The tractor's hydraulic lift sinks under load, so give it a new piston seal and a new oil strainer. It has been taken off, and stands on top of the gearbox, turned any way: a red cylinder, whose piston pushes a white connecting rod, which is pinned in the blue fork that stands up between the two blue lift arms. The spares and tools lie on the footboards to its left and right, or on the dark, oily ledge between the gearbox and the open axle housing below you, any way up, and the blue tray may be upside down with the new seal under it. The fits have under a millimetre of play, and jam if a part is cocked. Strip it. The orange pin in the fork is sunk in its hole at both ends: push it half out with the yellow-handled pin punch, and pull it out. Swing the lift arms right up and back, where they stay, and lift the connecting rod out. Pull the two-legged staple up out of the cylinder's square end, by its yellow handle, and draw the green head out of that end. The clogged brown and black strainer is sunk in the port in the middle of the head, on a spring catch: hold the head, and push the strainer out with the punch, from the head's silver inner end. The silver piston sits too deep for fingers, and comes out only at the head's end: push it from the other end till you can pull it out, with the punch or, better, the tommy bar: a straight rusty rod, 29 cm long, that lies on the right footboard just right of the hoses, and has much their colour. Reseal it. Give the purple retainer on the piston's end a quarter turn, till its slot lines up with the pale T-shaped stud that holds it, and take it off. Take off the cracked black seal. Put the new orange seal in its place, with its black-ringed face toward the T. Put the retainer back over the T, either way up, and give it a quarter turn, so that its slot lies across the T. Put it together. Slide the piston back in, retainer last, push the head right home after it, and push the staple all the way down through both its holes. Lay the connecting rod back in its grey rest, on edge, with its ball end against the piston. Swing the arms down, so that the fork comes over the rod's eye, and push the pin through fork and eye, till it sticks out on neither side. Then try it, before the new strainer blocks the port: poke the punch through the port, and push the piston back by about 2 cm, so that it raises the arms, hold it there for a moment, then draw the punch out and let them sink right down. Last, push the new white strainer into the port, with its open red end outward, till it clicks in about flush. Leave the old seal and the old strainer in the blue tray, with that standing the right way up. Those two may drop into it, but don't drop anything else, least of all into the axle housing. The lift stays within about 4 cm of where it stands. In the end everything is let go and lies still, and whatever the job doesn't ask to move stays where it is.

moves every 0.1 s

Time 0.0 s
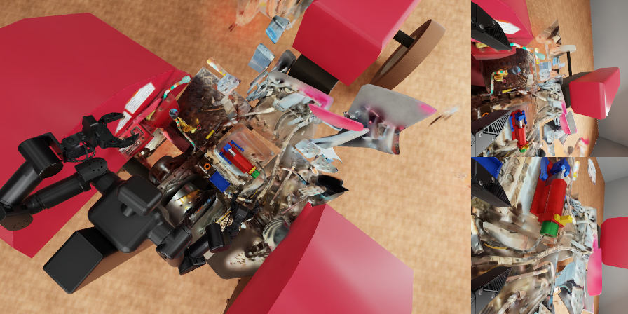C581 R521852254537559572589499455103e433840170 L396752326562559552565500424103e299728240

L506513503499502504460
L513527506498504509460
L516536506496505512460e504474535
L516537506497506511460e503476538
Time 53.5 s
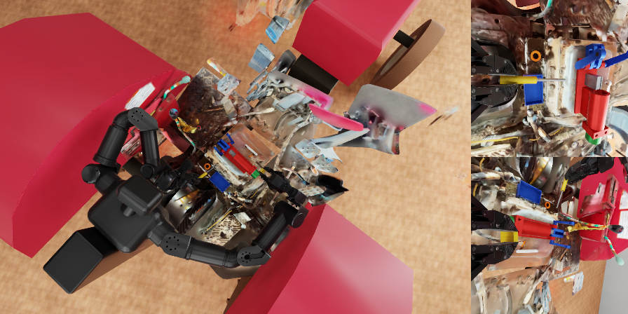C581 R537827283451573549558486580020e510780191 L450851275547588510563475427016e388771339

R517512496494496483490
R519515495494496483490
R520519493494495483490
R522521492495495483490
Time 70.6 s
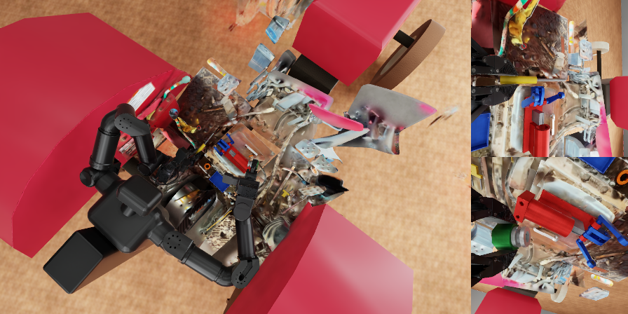C581 R527832294522578559513438577048e505777171 L450834311546571553576500434016e389740330

R485493529498487500490
R486493528499488499490e508514525
R487493527499489499490e506514526
R482497528498487501490
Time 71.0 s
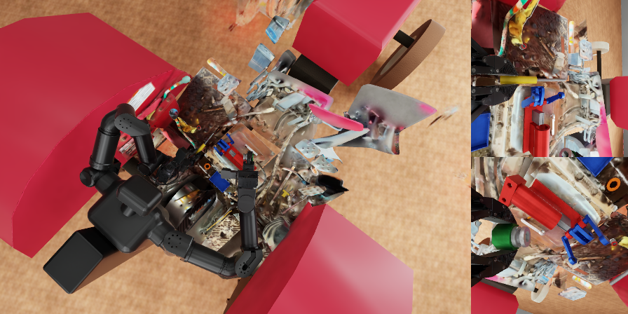C581 R520831305511580559499441581048e508781181 L450834311546571553576500434016e389740330

R483497526498488500490
R484494527499489499490
R481496529499487499490
R482496526499488499490
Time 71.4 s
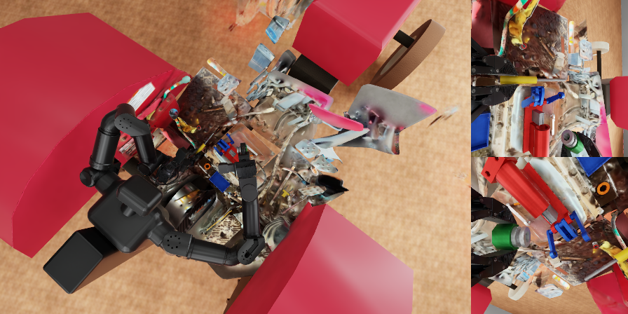C581 R511830315500582558484443581048e510784194 L450834311546571553576500434016e389740330

R483496525500488498490
R480495527500486497490
R481496524500488498490 Le500496497
R481494523500488498490e497505530 Le501496497
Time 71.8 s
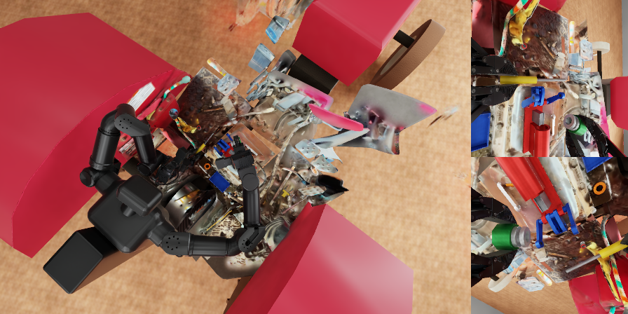C581 R503829325491582556468445577048e510784206 L450834311546572553576500435016e390740330

R479495524500486497490e496504534
R480494523501489498490
R481494522501489497490
R478494523501486495490
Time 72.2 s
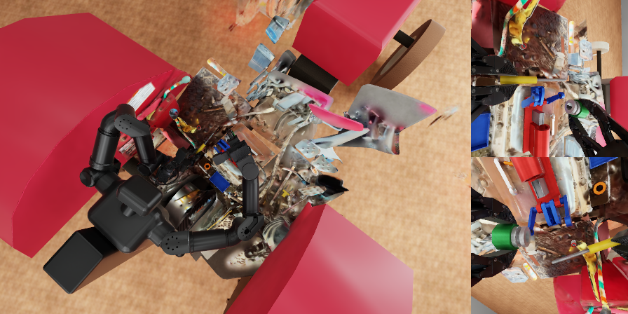C581 R496828332485583554454446570048e508785216 L450834311546571553576500434016e390739329

R481494519501489496490
R483494518501489497490
R484496517501489496490
R482495517501490496490
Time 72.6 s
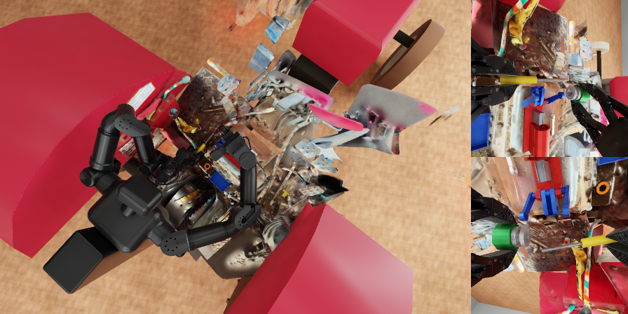C581 R486827340480583552439448559048e505782228 L450834311546571553576500434016e390739329

R490496511501494498490
R493497509501494498490
R493498508500494497490
R491497508501495498490
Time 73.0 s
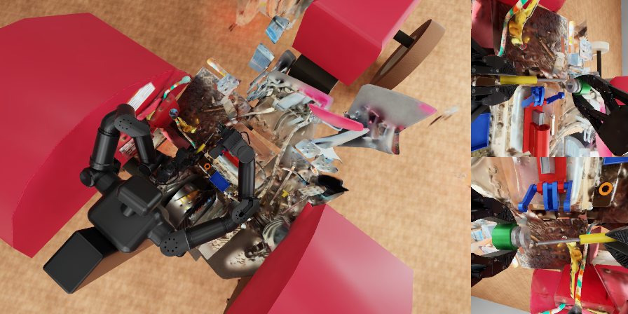C581 R482826343477584550432450553048e502781234 L450834311546571553576500434016e390739329

R493497507501496498490e495500510
R496498505500497498490
R494497505501497500490
R496498504501497499490
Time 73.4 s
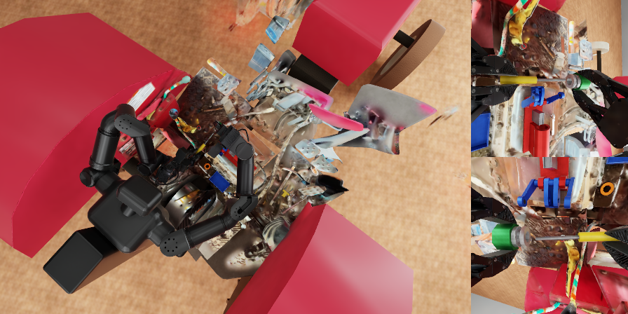C581 R480827345476584549429451550048e501780238 L450834311546571553576500434016e390739329

R497497505501497499490
R496496506501497499490
R498498504
R499498502
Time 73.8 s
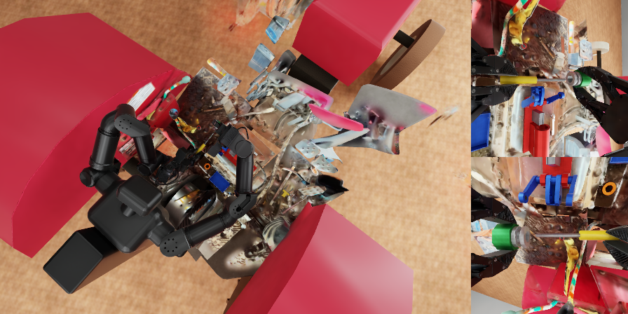C581 R478826346475584549427451547048e499779240 L450834311546571553576500434016e390739329

hold
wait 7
L501499502499500501490
L503498504
L507495506498498500490
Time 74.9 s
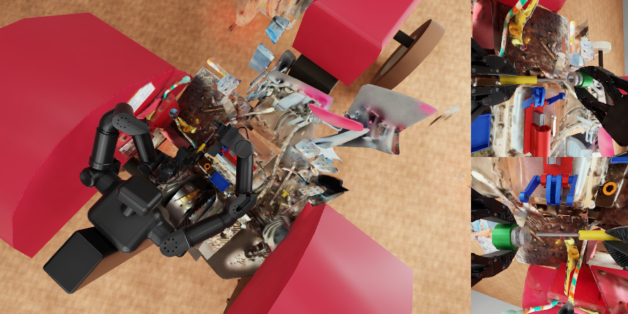C581 R479826346476584549427451547048e499779240 L450834311544573552576501435016e388739331

L506495506
L505496504
L505497504
L506497505
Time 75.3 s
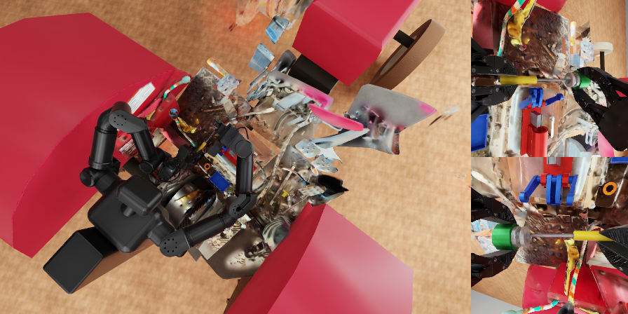C581 R479826346476584549427451547048e499779240 L452833313544574552576500435016e385739332

L506497505
L505497505
L506497505
L505497505
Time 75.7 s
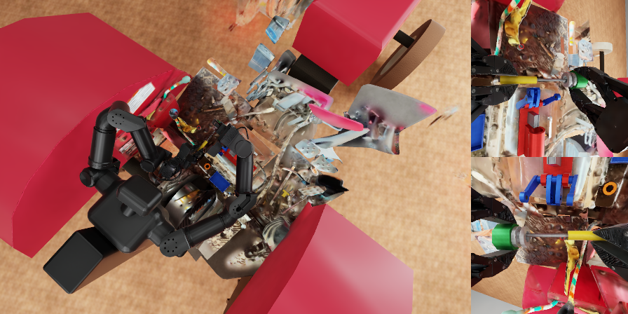C581 R479826346476584549427451547048e499779240 L453833315544574552576500435016e384739333

L505497505
L506497505
L505496505
L505496505
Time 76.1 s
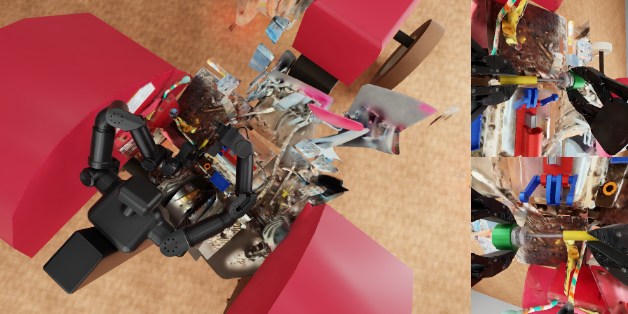C581 R479826346476584549427451547048e499779240 L454832316544574552576500435016e383739333

L506497505
L506497505
L505497505
L506497506
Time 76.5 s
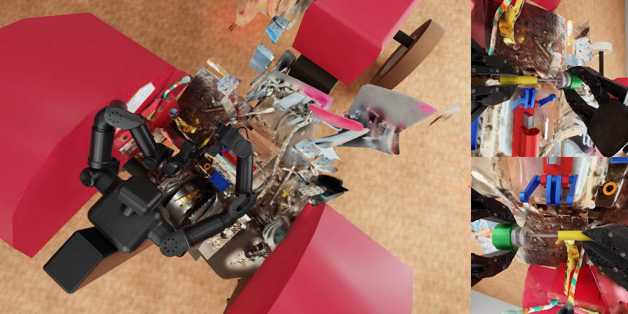C581 R479826346476584549427451547048e499779240 L456832318544574552576500435016e382738334

L505497505
L505496505
L506496505
L506496505
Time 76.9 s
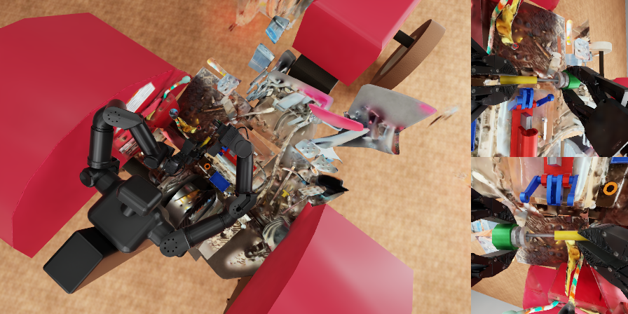C581 R479826346476584549427451547048e499779240 L457831320544574552576500435016e381738334

L505497504
L502498501
L501498501
L501499501
L501499500
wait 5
L492502490
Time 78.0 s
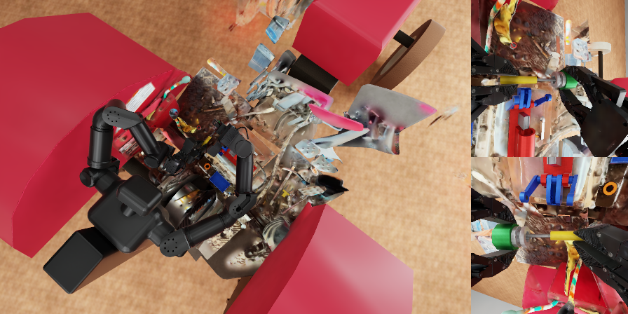C581 R479826346476584549426451547048e499779240 L458830320544573552577499436016e381738334

L483506479
L477511472
L476512472
R502501485500499502490 L477504490
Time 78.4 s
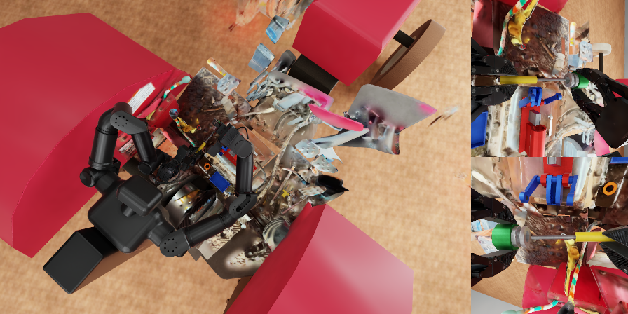C581 R479826346476584549426451547048e499779240 L451832312545573552577499436016e387739331

R504501470501498505490 L477498507
R509502465501498506490 L479490518
R506505466501499506490 L478497521e471486506
R505508466501499505490 L477505522e475489505
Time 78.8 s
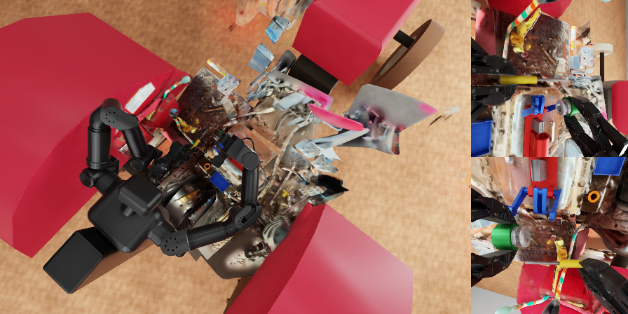C581 R480827332467581549429444544048e505783226 L442832317545573551576499435016e377735334

R505511465501499505490 L474509523
R504512466500500505490 L483506514
R503514466500501504490 L492502506
R502514467501501504490
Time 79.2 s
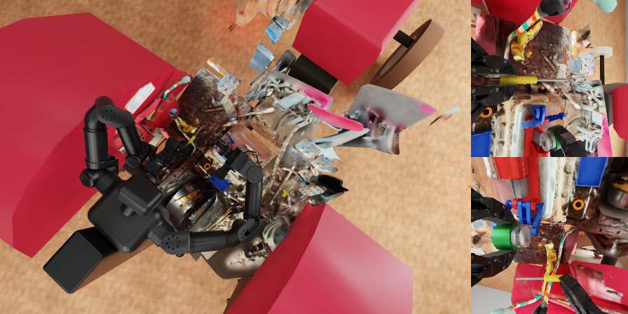C581 R481832318461578550433439543048e508787212 L436834321544573552576500435016e373734335

R501517468501501504490
R500519468501501503490e499513466 Le495503504
R499519469500501503490 Le495504504
R496521471500502503490 L499502501
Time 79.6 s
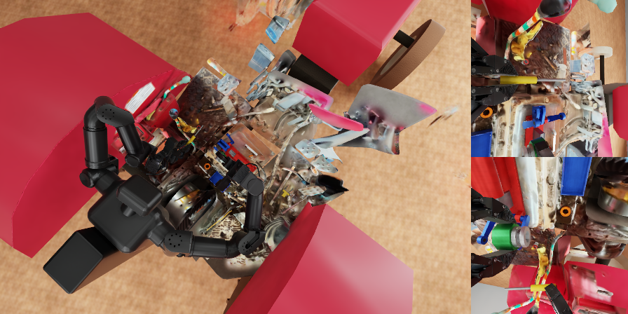C581 R480838307458575551436436543048e509791200 L436834321544573552576500435016e372735336

R495523472500503502490
R494524471
R493524473500502501490
R492525475501503502490
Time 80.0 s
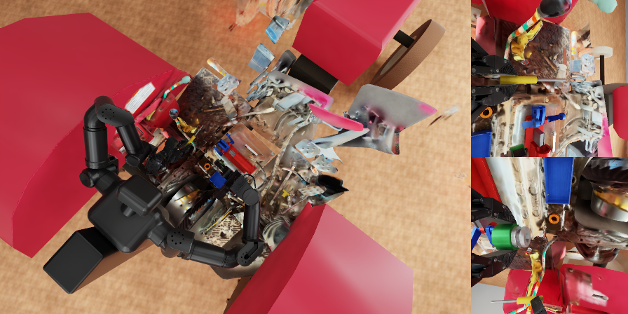C581 R478847296458574553439434544048e507792187 L436834322544573552576500435016e372735336

R491526475500503502490
R490528474499504502490
R489527476500504502490
R489528475499503501490
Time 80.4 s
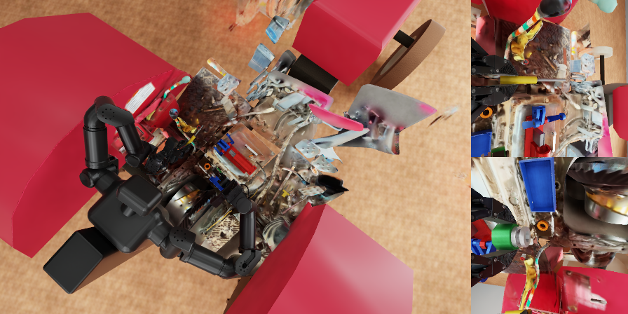C581 R473859286459572556443432547048e504791175 L436834322544573552576500435016e372735336

R488529475498504502490
R487529475498504503490
R488527476498504503490
R492518484499503502490
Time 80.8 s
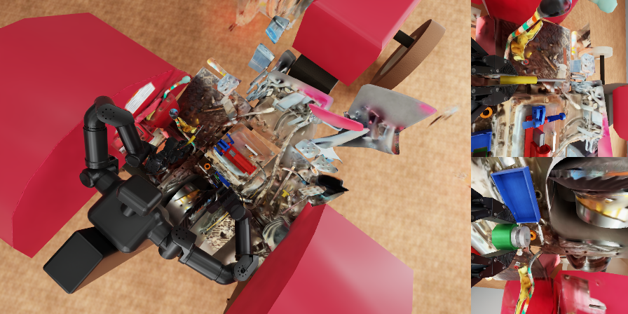C581 R469869278460572557448431550048e502789168 L436834322544573552576500435016e372735336

R494515487499502502490
R495514489499503502490
R494514488499503502490
R494511490499502501490
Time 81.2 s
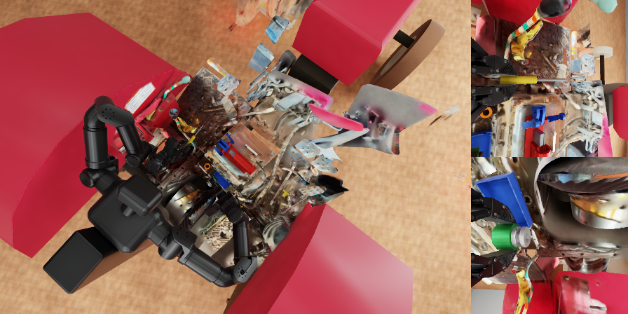C581 R467873274460571558452430553048e500788165 L436834322544573552576500435016e372735336

R496510492499502501490
R497508494
R498507494
R498505495499501501490
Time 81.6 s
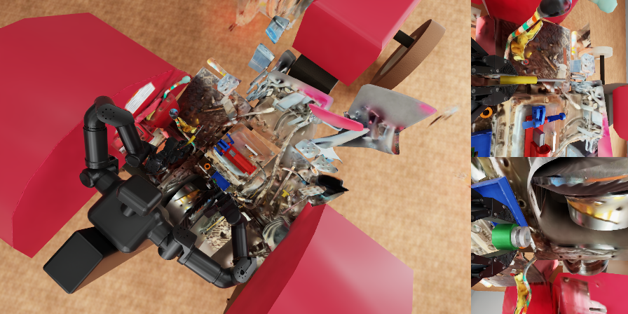C581 R466876272460571558454429554048e500788164 L436834322544573552576500435016e372735336

R498505496
R498505496
R499505496500501500490
R499504497
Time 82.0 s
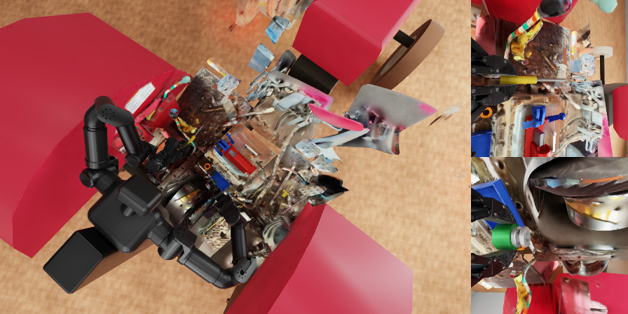C581 R465878271460571559455429555048e500788164 L436834322544573552576500435016e372735336

R499502498
hold
hold
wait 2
R501501501497505504490
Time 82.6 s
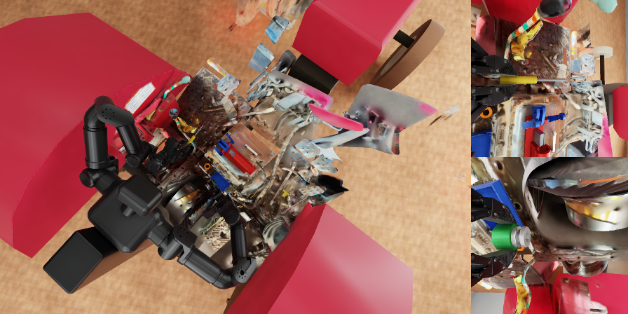C581 R465878270460571559457429556048e499788163 L436834322544573552576500435016e372735336

R501501502495509507490
R502502502494510508490
R501502502494510508490
R501502502495510508490
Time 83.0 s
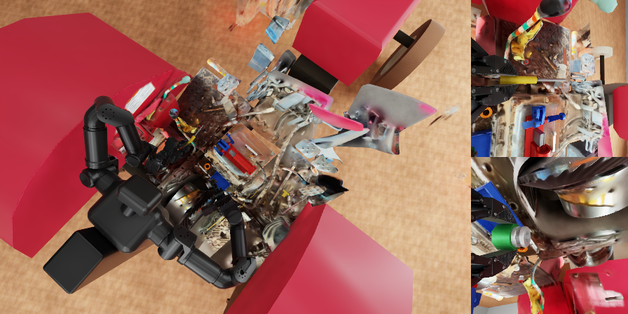C581 R465878271461571559474430567048e499788163 L436834322544573552576500435016e372735336

R500501502495510509490
R500502501494510509490
R501502502494510508490
R500502502494509508490
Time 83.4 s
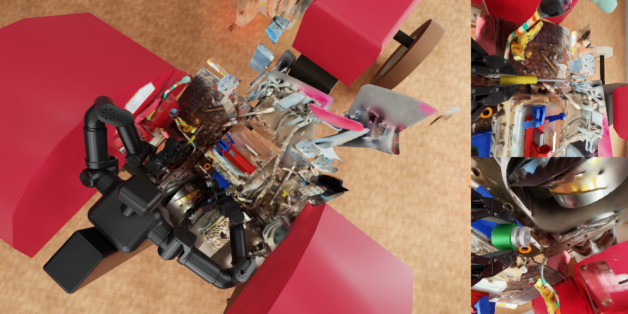C581 R466878272461571559493434575048e499789163 L436834322544573552576500435016e372735336

R499500502494509508490
R499500502494510509490
R499500502494510509490
R499500502494510509490
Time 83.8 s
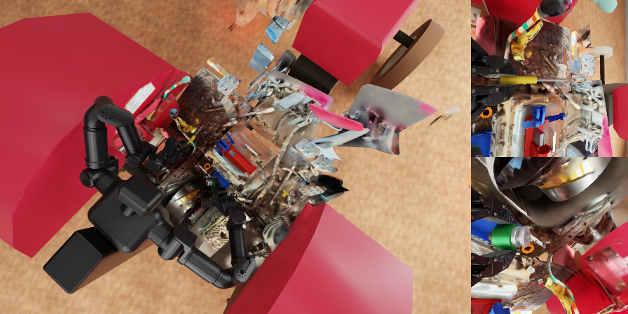C581 R466878273461571559513441580048e499789163 L436834322544573552576500435016e372735336

R499499502494510509490
R499500501494510509490
R499500502494511509490
R499500502494511509490
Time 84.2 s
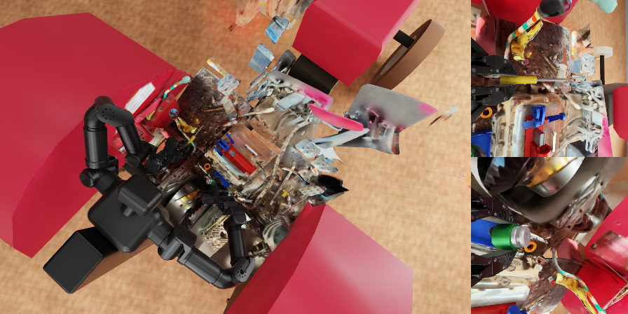C581 R466878274461571559531450581048e499789163 L436834322544573552576500435016e372735336

R499499501494510509490
R500499501494510509490
R501498502494510509490
R501498503494510509490
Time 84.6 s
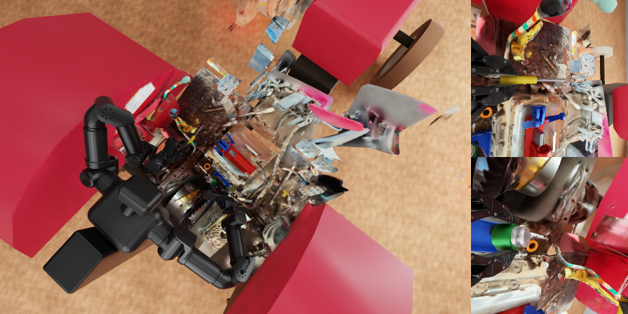C581 R466878274460571559552465578048e499789163 L436834322544573552576500435016e372735336

R501498503494510508490
R500498503497506504490
R499497503
R500497502
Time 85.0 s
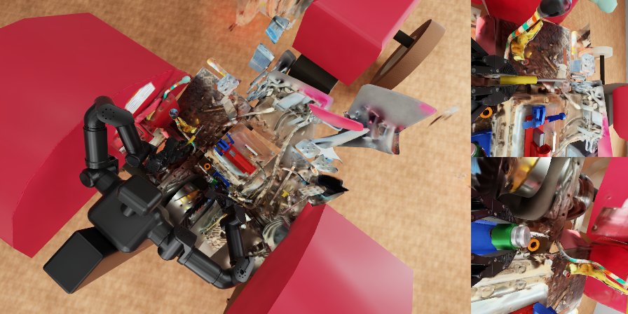C581 R466878275461571558559471575048e499789163 L436834322544573552576500435016e372735336

R500498502
R501498502
R500498502
R500498502
R500498502
R501498502
R501498502
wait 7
R505484516500496500490
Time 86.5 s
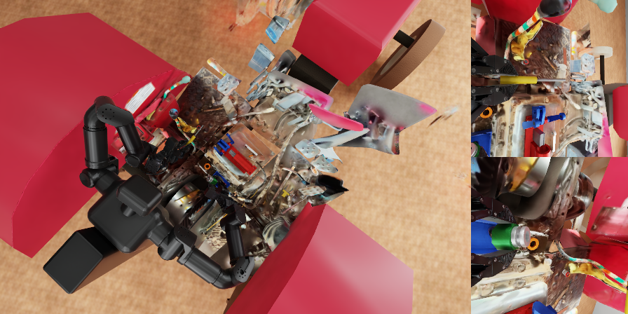C581 R466877276460571557558472576048e499789164 L436834322544573552576500435016e372735336

R511468532501492499490
R520456543504492498490
R523456541503493498490
R526456539502495498490
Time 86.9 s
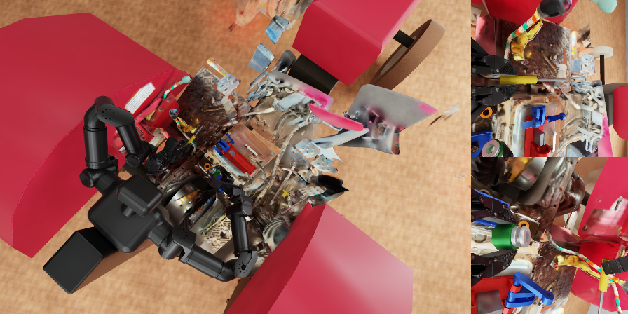C581 R471863288454571553550471582048e502793171 L436834322544573552576500435016e372735336

R527455538501496498490
R531457536499498497490
R533458536497499496490e507509538
R535460536494501495490e507507545
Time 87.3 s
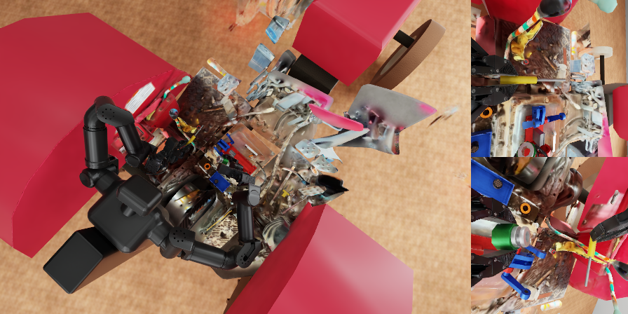C581 R484846302455576547545474586048e506796186 L436834322544573552576500435016e372735336

R536462537492503494490
R532471534492504493490
R528480530491504493490
R523488523490504494490
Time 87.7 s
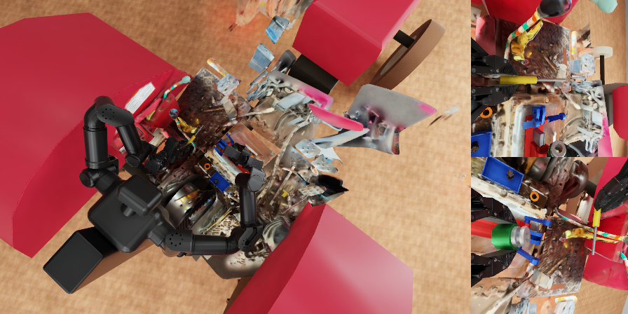C581 R497836314464585538547482586048e507793206 L436834322544573552576500435016e372735336

R523494525489505492490
R525501526487505490490
R514502517491503494490
R512509514491504493490
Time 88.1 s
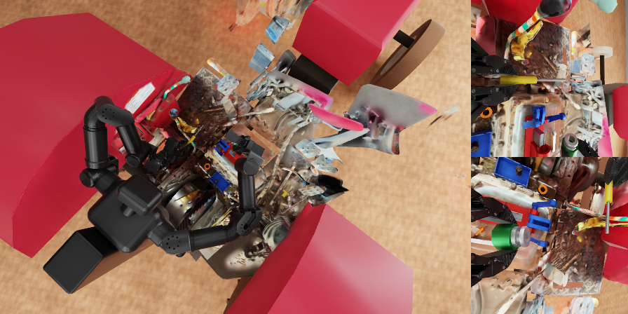C581 R504836322475593526551489586048e506788223 L436834322544573552576500435016e372735336

R518521515487506490490
R510529516486505490490
R508533513486505490490
R505526507490504493490
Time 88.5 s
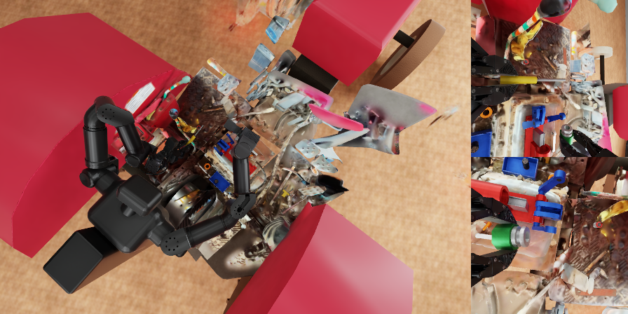C581 R508847328489599510556498583048e499786238 L436834322544573552576500435016e372735336

R501522506492503493490
R503522505493503492490
R498522506493502493490
R501518504494502494490e486496519
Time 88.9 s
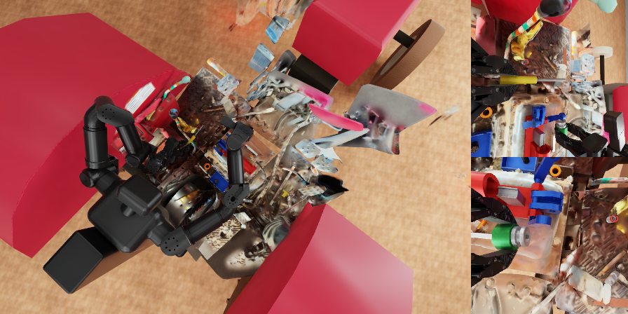C581 R508856330498600501558500581048e493786247 L436834322544573552576500435016e372735336

R502511502497501495490e492494512
R504508500499501497490
R503508499
R502510499
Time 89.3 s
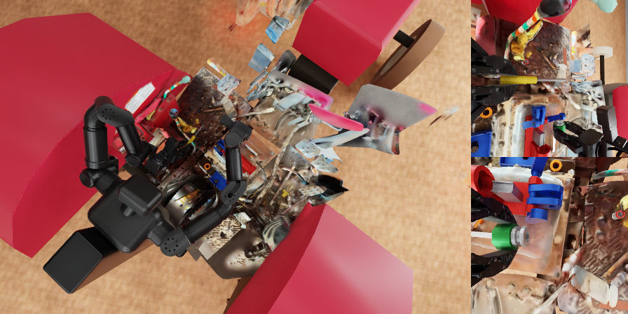C581 R509859331501600500559500581048e491785249 L436834322544573552576500435016e372735336

R501510499
R500509498
R500509498
R501509498
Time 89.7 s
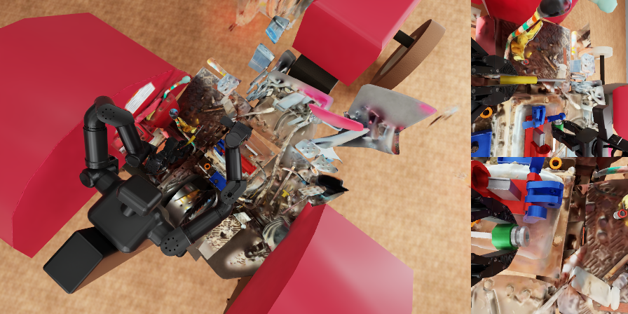C581 R509861331501600500559500581048e491787249 L436834322544573552576500435016e372735336

R501508499
R501506499
R500504499
R501503498
